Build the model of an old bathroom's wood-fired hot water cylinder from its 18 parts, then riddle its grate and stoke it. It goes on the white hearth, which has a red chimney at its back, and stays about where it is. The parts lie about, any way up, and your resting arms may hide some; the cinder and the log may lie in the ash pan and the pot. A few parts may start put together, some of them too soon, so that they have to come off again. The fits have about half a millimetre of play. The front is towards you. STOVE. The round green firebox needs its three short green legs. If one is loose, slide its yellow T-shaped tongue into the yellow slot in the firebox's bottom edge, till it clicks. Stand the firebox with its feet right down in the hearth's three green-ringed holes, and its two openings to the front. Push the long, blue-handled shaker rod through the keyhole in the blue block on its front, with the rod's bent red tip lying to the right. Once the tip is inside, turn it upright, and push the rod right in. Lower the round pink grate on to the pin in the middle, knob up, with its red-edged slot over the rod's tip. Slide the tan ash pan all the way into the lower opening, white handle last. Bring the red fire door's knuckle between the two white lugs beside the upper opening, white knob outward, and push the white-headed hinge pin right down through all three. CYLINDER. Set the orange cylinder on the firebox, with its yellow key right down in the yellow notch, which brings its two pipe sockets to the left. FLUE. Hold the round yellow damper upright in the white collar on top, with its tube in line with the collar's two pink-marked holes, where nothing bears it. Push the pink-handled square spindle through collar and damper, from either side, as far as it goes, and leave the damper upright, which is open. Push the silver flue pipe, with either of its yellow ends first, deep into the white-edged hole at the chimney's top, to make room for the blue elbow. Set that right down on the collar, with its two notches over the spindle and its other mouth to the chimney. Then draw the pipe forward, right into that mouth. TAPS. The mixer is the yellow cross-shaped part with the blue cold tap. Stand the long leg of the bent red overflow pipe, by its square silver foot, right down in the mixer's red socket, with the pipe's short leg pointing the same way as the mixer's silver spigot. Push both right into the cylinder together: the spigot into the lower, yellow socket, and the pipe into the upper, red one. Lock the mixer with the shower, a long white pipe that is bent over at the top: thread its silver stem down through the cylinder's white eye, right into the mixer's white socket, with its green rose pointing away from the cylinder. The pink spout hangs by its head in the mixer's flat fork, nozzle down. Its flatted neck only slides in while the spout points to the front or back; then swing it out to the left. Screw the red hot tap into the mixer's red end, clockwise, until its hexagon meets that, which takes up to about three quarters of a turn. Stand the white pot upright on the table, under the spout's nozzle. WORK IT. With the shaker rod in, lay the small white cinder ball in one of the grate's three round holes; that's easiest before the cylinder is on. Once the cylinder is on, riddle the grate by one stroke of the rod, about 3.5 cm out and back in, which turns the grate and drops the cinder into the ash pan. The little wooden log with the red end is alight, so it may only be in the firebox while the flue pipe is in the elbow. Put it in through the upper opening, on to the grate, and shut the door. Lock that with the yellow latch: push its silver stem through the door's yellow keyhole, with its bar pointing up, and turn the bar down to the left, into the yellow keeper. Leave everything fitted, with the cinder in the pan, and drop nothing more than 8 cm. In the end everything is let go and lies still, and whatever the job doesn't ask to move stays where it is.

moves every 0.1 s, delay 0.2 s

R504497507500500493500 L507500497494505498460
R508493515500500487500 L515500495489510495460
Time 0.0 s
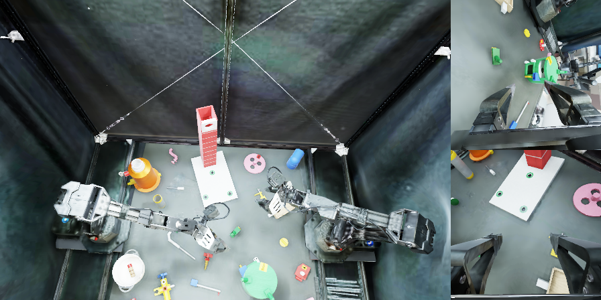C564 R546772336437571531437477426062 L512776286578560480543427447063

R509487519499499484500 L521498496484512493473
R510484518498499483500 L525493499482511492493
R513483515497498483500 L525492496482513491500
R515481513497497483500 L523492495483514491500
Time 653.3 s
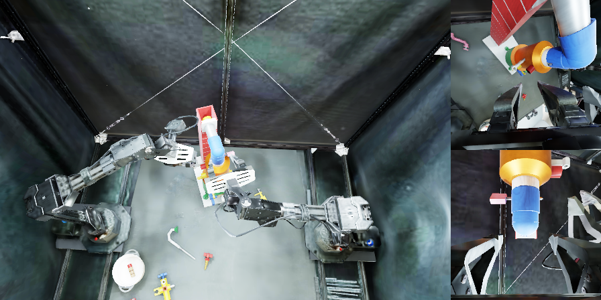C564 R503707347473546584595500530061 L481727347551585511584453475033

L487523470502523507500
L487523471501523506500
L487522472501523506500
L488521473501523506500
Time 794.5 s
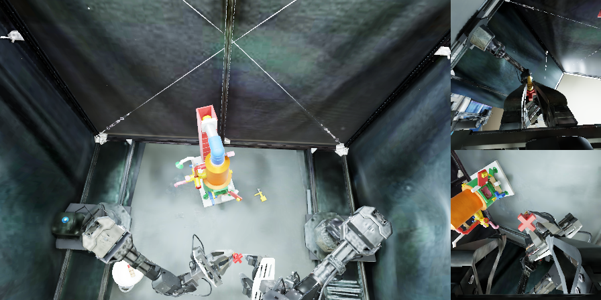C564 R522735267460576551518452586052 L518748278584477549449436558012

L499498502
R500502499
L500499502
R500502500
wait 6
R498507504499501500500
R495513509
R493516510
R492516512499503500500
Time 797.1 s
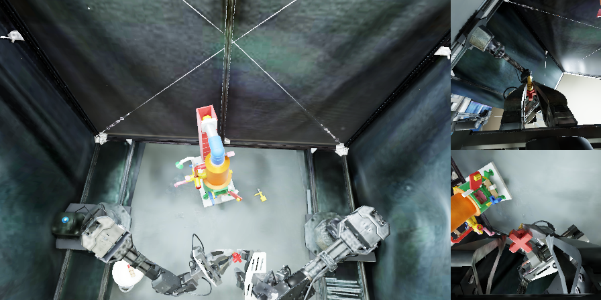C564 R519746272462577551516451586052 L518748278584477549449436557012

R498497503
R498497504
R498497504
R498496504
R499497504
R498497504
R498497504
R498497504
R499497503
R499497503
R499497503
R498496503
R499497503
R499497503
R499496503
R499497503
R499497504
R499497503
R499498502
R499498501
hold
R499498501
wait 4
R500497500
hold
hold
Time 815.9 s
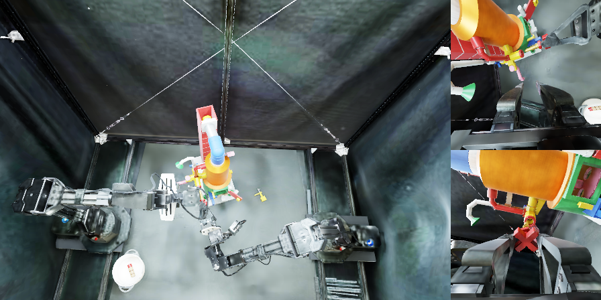C564 R488758324472499596481402494026 L468745327527589536503537407026

R495506507 L504500501
R497505505 L504501501
R499504502500500499500 L505501501
R499505500 L504500501
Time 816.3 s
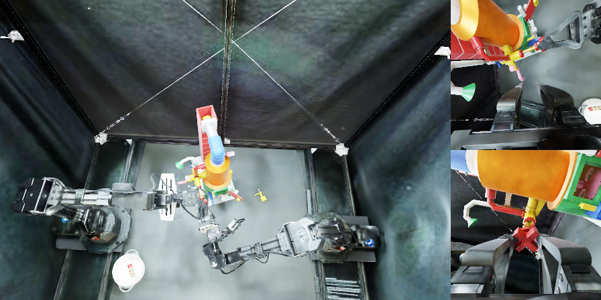C564 R488758326473499596480402494026 L469745327527589536503537407026

R499504500 L504500501
R499504500 L504500501
R499504500 L504501501
R499504500 L504500501
R499503500 L504500501
R499503500 L504500501
R500502500 L504501501
R500502500 L504500501
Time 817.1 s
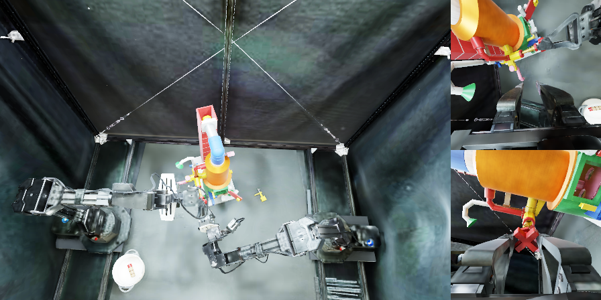C564 R488758326473499596480402494026 L469745327527589536503537407026

R499502500 L504500501
R499503500 L504500501
L504500501
R499502500 L504500501
R499502500 L504501501
L504501501
L504501501
L504501501
L504501501
L504501501
R500501502 L504501501
R499501504 L504501501
R498501505 L504501501
R497501506 L503500501
R498501506 L504500501
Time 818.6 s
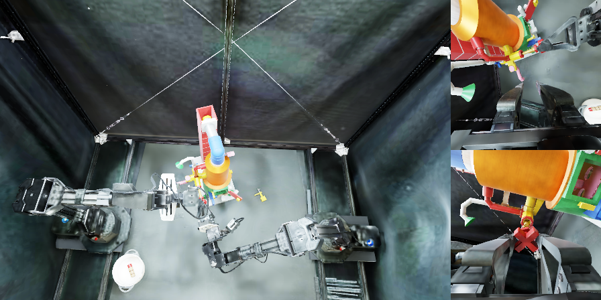C564 R487759327473499596479402493026 L469745327527589536503536407026

R498500507 L503501501
R498500507 L503500501
R498500508 L503500501
R498499508 L503500501
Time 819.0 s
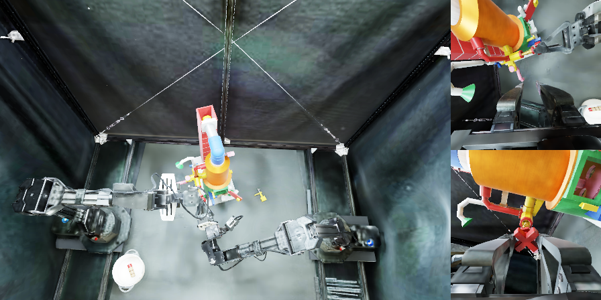C564 R486760329473499596479402493026 L469745327527589536503536407026

R498499508 L502500502
R499499504 L502500501
R501498501 L502501501
R501498499 L502500501
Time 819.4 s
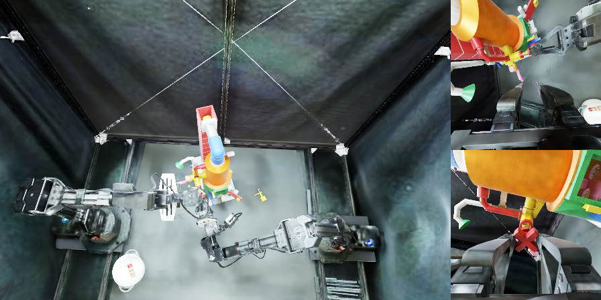C564 R486760332473499596479402494026 L469745327527589536503536407026

R501498500 L502500501
L503500501
L503500501
R501498499 L503501501
R501498499 L503500501
L502501501
R501498500 L502501501
L502500501
R501498499 L503500501
L502501501
L503500501
L502501501
L502500501
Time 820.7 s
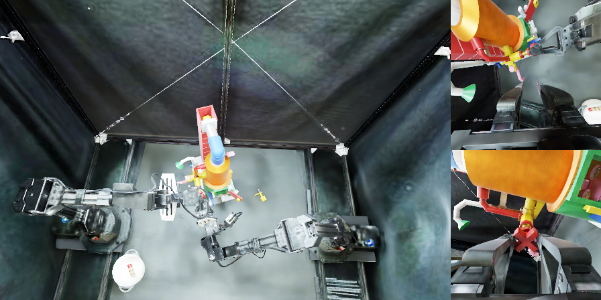C564 R486760332473499596479402494026 L469745327527589536503536407026

L502501501
R499501502 L502500501
R498501505499501499500 L502501501
R498500506 L502501501
R497501507 L502500501
R496499507 L502500501
R496500507500501501500 L502500501
R497499505 L502500501
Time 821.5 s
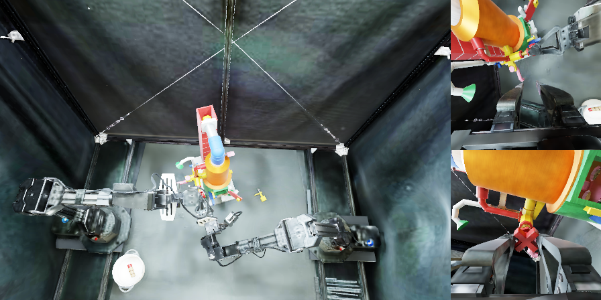C564 R486760333473500596478403494026 L469745327527589536503536407026

R499499503 L502500501
R499499503 L503500501
R498499504 L502500501
R498499504 L502500501
R498499503 L502500501
R498499503 L502501501
R498499503 L502501501
R498499503 L503500501
R498499503 L502501501
R499499502 L502501501
R499499503 L502500501
R499499503 L503500500
R498500503 L502500501
R499500503 L502501501
R499500503 L502501501
R498500502 L503500501
R499501502 L502501501
R499501503497501508500 L502500501
R498502502494500515500 L502500501
R498503503493501519500 L502501501
